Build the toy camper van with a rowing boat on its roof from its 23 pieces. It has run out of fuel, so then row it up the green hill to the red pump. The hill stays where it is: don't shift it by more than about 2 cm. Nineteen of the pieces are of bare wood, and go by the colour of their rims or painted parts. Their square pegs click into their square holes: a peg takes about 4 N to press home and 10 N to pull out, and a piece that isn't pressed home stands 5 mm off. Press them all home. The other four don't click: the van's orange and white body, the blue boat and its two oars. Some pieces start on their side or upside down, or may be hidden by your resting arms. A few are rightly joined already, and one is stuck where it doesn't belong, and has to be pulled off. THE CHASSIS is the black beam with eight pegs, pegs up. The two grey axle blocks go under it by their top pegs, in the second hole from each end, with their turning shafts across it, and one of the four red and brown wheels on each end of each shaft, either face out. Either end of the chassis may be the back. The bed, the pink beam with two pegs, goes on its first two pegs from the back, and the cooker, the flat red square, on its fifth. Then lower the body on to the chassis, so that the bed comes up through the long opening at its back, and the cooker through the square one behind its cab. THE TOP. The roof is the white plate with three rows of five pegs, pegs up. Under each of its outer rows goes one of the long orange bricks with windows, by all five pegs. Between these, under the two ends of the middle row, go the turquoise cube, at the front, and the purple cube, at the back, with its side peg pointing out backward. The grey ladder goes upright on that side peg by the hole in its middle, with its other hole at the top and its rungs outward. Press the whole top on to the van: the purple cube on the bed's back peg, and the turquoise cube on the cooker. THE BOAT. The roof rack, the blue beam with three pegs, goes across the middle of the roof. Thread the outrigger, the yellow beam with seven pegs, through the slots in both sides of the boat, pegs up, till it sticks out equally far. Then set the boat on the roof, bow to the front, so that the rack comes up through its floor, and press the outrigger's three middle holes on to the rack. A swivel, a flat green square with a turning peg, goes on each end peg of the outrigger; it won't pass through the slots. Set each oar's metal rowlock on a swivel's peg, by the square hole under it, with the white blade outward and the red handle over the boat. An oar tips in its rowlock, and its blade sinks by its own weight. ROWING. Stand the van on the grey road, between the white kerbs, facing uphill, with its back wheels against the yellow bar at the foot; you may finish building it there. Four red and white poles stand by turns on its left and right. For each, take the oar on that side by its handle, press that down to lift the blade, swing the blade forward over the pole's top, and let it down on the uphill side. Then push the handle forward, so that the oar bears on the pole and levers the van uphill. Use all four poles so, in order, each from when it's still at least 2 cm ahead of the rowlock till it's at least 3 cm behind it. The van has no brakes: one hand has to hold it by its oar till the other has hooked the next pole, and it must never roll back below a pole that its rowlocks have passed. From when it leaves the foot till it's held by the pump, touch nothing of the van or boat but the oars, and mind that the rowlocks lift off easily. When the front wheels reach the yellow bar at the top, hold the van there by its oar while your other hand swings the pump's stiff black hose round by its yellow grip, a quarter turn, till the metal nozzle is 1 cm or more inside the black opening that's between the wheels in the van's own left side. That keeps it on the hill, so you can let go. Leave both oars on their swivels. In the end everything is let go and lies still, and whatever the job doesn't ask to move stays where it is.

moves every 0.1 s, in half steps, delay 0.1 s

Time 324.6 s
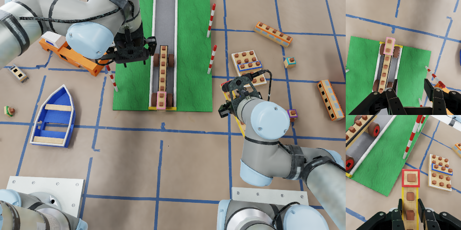C568 R548695343497582558590478537031 L469670361499600503402500482055

R461470517519492496490 L470478523496492498500
R464472515518494497490 L473480521496494498500
R464474515518494497490 L475486517497494499500
R463476516518494497490 L480494514
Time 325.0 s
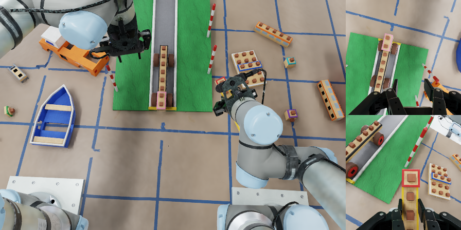C568 R544692345496578563589474538031 L466667364500600502402500479055

R463476516518494497490 L482500513497496499500
R461474517518492497490 L484504511
R458474517518492497490 L486506512
R459472519518492497490 L486506512497496499500
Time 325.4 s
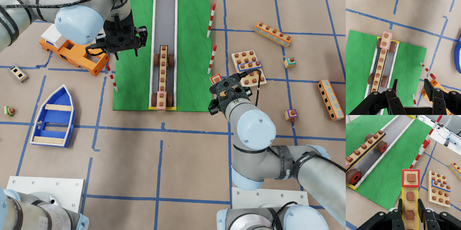C568 R539689347495573568587470538031 L464667365500600501403500478055

R461474517518494497490 L488506511
R461474517518494497490 L493502507
R459476519518494497490 L498498504
R459476519518494497490 L501494502
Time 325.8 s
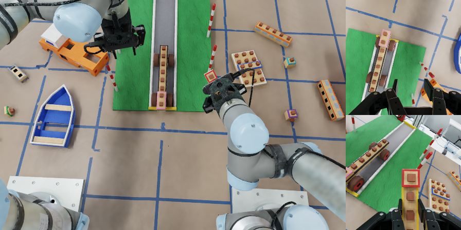C568 R535686349494568573586466538031 L463667366500600501403500476055

R458478520519492499490 L503490501501498497500
R458478520519492499490 L504490499
R456478521519492499490 L506488498
R459478519518494497490 L506486498
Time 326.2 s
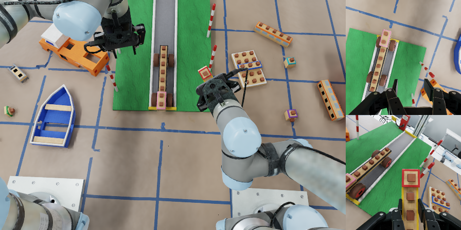C568 R530684351492562578585463538031 L463667367501600500403501476055

R459482519518494497490 L514482495501498494500
R459486519516494499490 L521478492502496492500
R459490519516494499490 L532476490502496489500
R459492519517494500490 L538474488503496486500
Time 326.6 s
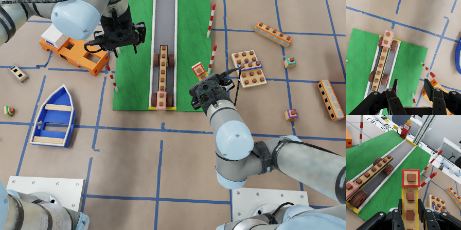C568 R525682353491557582583459538031 L464665366502600501403503475055

R459492519517494500490 L540472487503496486500
R464494515514494500490 L538474488503496486500
R472498512512496499490 L539476490503496486500
R480502509509496499490 L541478489504494485500
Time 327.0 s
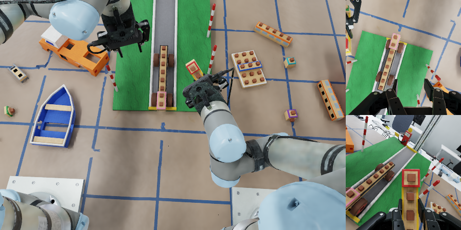C568 R521681355489551585582457537031 L469662365508600502404508473055

R485506506507498500490 L545480488504494485500
R487508506 L547482487504494485500
R489510505 L547484484504494485500
R491510504 L547486484504494485500
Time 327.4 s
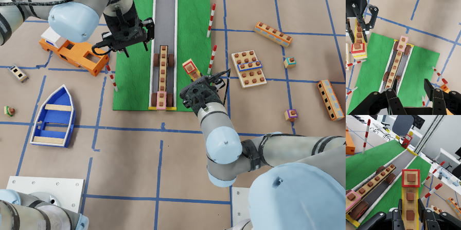C568 R518681356488548587582455537031 L474660364514599503405514471055

R491510504503498501490 L547486484504494485500
R492510506 L544486486504496485500
R493508505 L544488486504496485500
R495504503 L547490487504496485500
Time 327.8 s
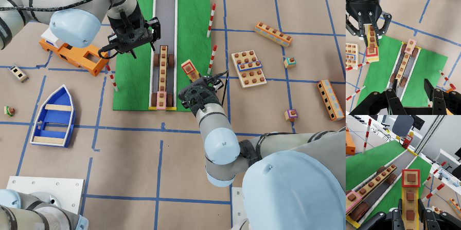C568 R518683356487548587582455536031 L479658362520598506407521469055

R497502502 L549492486504494485500
L549492486504494485500
L549494486504494485500
L550494485504494485500
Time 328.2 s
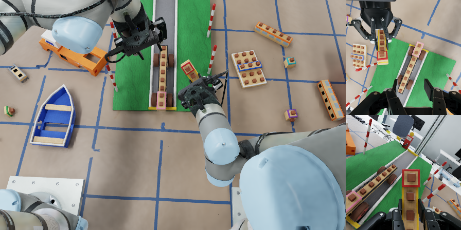C568 R517683356487547587582455537031 L485657361526596508409527467055

L550494485506494484500
L547494487504494485500
L545496488505496487500
L542500490504496488500
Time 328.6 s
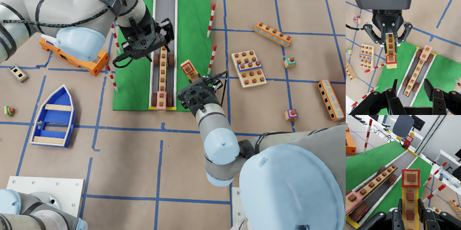C568 R517683356487547587581455537031 L490656359532594510412533466055

L539502490505496489500
L536502492503496491500
L533504492503496491500
L529504492503498491500
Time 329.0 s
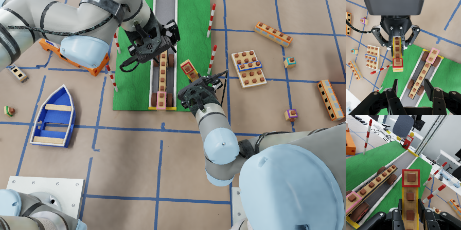C568 R517683357487547587581455537031 L495656358536593513414538465055

L527504493502498492500
L524504493503498493500
L523504494501498494500
L521504495
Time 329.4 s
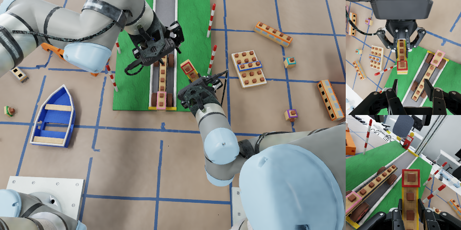C568 R517683357487547587581455537031 L498657358539591514416541464055

L518506495501498494500
L514504495
L512506496
L510506498
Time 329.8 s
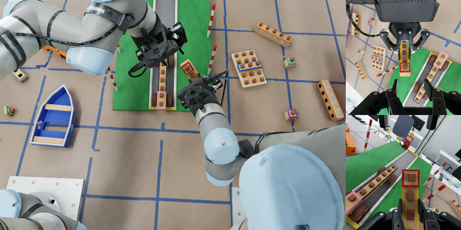C568 R517683357487547587581455537031 L500657357540590515417543464055

L510508498
L509508499
L509508499
L509508499
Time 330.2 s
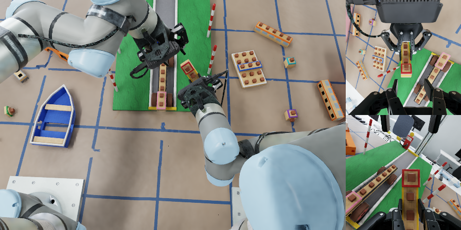C568 R517683357487547587581455537031 L502657357541590515418544464055

L509508499502500499500
L509508499
L507508500
L506508498
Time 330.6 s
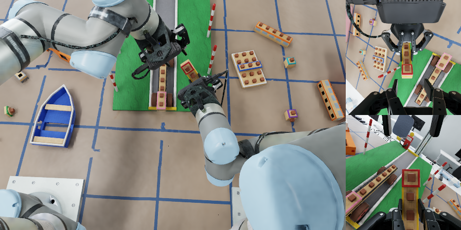C568 R517683356487547587581455537031 L503658357541590516418544464055

L506508498501498497500
L506508498
L506508498
L509508499
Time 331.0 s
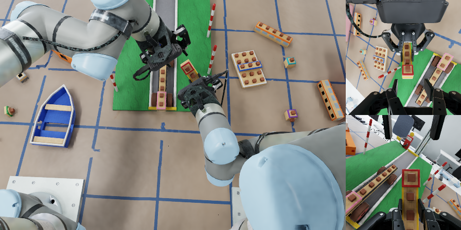C568 R517683356487547587581455537031 L503659357542589516418545464055

L506506498
L506506498
L503504498
L502504499
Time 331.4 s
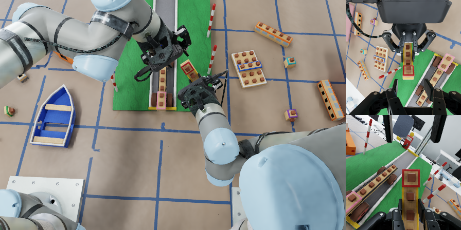C568 R517683356487547587581455537031 L504659357542589517419546464055

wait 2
L507512500
L511520502
L514522503
L515526504
L515526504
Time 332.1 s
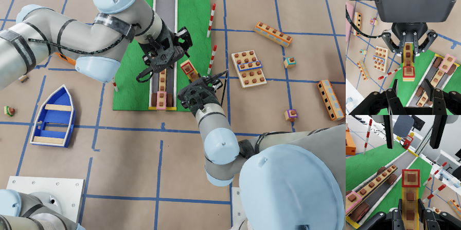C568 R517683356487547587581455537031 L505661357543589516419546464055

L513528505
L513526505
L512526504
L511522505
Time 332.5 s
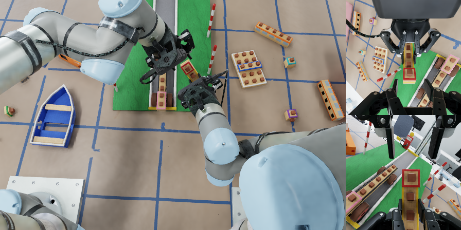C568 R517683356487547587581455537031 L507664358543589516419546464055

L509520503
L509518503
L508516502
L508516502
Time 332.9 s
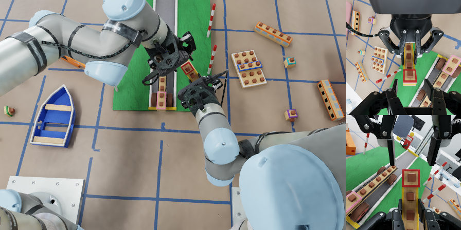C568 R517683356487547587581455537031 L508667358543589516419546464055

L507514503
L506514501
L506512501
L506510501
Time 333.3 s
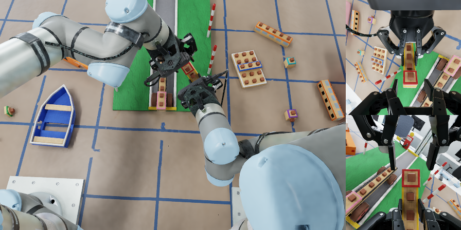C568 R517683356487547587581455537031 L509668359543589516419546464055

L504510502
L503508501
L503508501
L503508501
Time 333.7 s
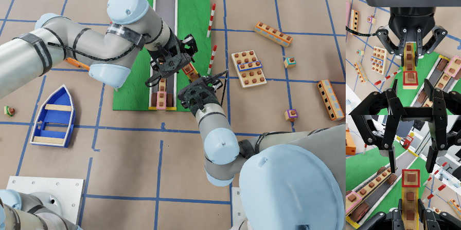C568 R517683356487547587581455537031 L509670359543589516419546464055

L503508501
L503508501
L503508501
L506508501
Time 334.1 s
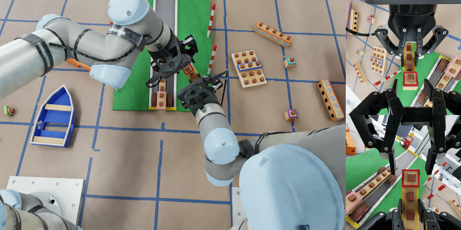C568 R517683356487547587581455537031 L509670359543589516419546464055

L506508501
L506508501
L503506501
L503504501499500503460
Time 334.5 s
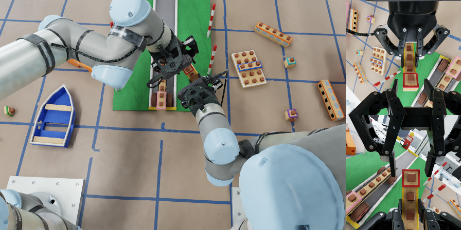C568 R517683356487547587581455537031 L510671359543589516419546464055

L500502500499500503460
L500502500499500503460
hold
L500500500500500500460
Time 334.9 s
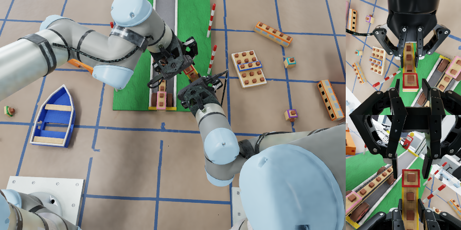C568 R517683356487547587581455537031 L510672359542589516418545463039

L500500500500500500468
L500500500500500500469
L500500500500500500469
hold
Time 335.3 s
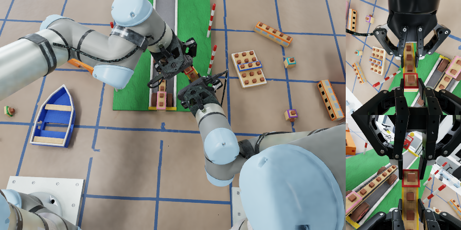C568 R517683356487547587581455537031 L510672359542589516418545464031

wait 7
L499496496
L500494490
L501490487
L500486483
L500482478
L500480476
L499476471
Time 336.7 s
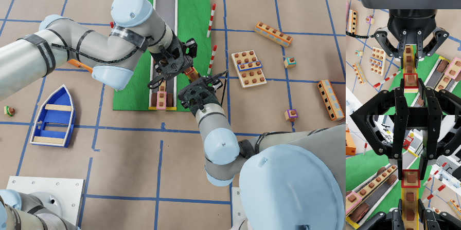C568 R517683356487547587582455536032 L510671358542590516418545463031

L498472470
R500504500 L500476476
R502506499 L499480484
R502508499 L499486491
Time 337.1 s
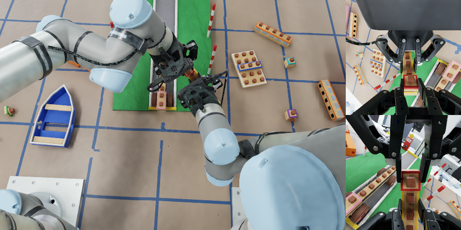C568 R517682356486546588582455536032 L510669354542590516418544463031

R503508501 L499488496
R503508501 L499490498
R503510501 L499492498
R504510499 L497492499
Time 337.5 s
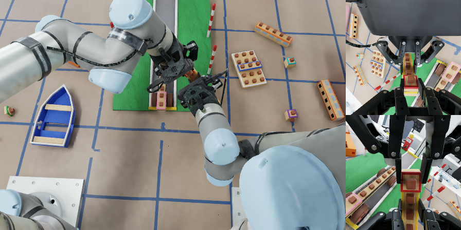C568 R517682357486546588582455536032 L510668354541590516418544463031

R504510499 L497492499
R504510499 L497492499
R504510499 L498492501
R504510499 L500492500
R504510499 L498494501
R504510499 L498494501
R504510499 L498494501
R504510499 L498494501
R503506501 L500498500
R500500500 L499502498
L500502500502500499524
L500500500502500499524
L500500500500500500524
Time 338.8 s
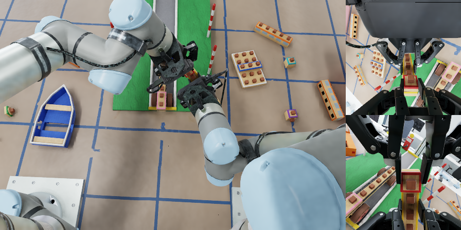C568 R517682356487547587581455537032 L510668353542589516418545463031

L499500498500500500524
L499500498500500500524
L499500498500500500509
hold
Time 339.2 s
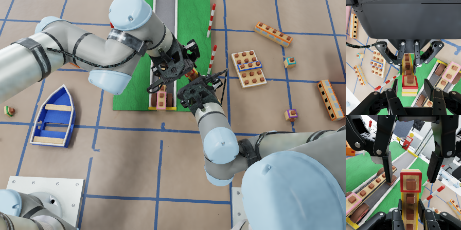C568 R517682357487547587582455536032 L510668353542589516418545464055

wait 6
L496488498
L491478497
L487470495
L488472496
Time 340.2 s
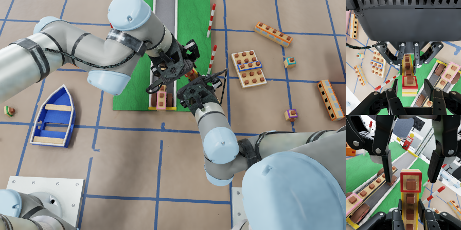C568 R516682357487547587581455537032 L510667353542589516418545464055

L488470496
L488470496
L486470497
L486470497
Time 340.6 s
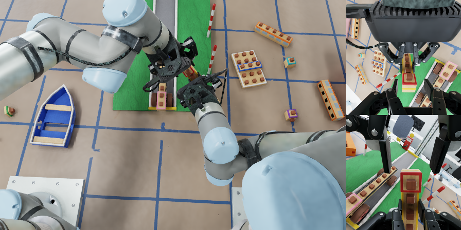C568 R516682357487547587581455537032 L508664352542589516418545464055

L488472496
L488474496
L491476497
L491478497
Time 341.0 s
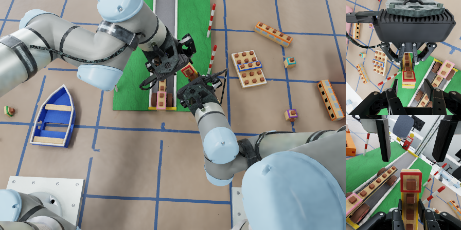C568 R516682357487547587581455537032 L507661352542589516418545464055

L492480498
L492482498
L492484498
L494486499
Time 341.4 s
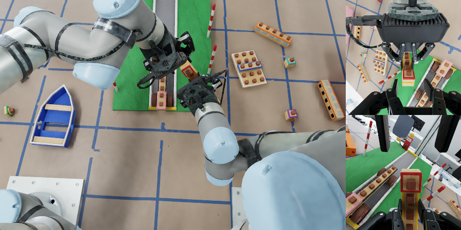C568 R517682357487547587581455537032 L505658351542589516418545464055

L494486499
L494488499
L494488499
L496490501
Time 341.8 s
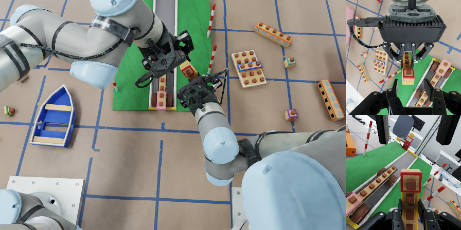C568 R517682357487547587581455537032 L505656351542589516418545464055

L497490499
L497492499
L497492499
L497492499
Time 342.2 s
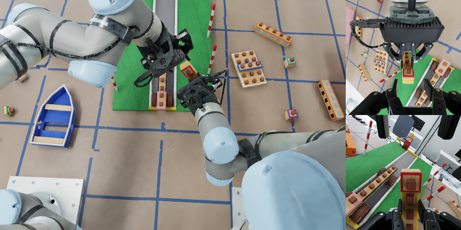C568 R517682357487547587581455537032 L504656351542589516418545464055

L496492501
L496492501
L496492501
L497492499
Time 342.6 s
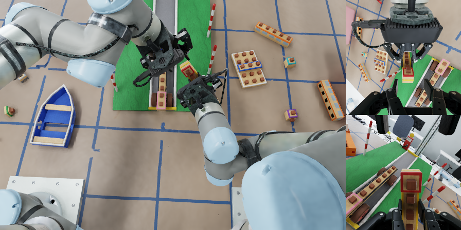C568 R517682357487547587581455537032 L504655351542589516418545464055

L497492499
L497494499
L498494501
hold
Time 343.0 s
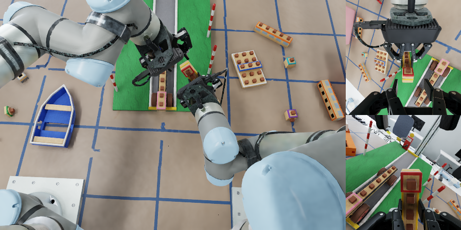C568 R517682357487547587581455537032 L503654351542589516418545464055

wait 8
R499502491499500498490 L492494496498498501500
R496504481496498498490 L483486493496496501500
R496504473494496499490 L477480492496494501500
R493506469491494497490 L470478489493492500500
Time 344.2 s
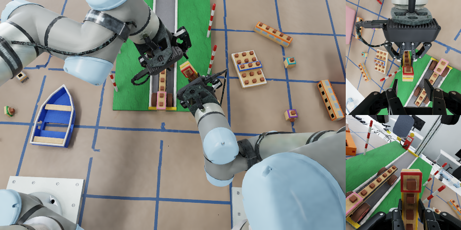C568 R516682356487548587581455537032 L503653350541590516418544463055

R492508467486492497490 L464482486490488500500
R489510466483490497490 L460486484488486501500
R488512465482490495490 L457488484487484502500
R489512471483492497490 L461492486487486502500
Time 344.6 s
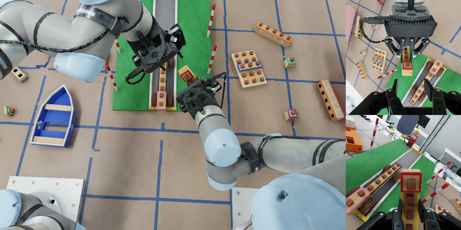C568 R515683352485552584580456542032 L499651349541590514420543458055

R489512474482490495490 L460496484487486502500
R488514472482490495490 L459498483486486500500
R488514472482490495490 L456500482486484500500
R488514472481490494490 L455504480484482501500
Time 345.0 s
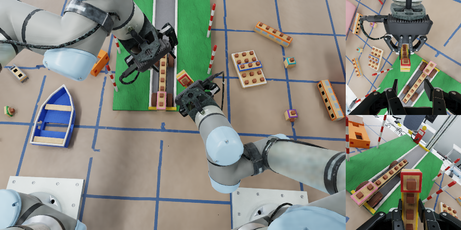C568 R514685349483559579577458548032 L494650347539591511422540451055

R486516473481488494490 L453504482483482500500
R488512476484490494490 L460504484486484500500
R487512478484490494490 L460506484486484500500
R487512478482490495490 L460508484486484500500
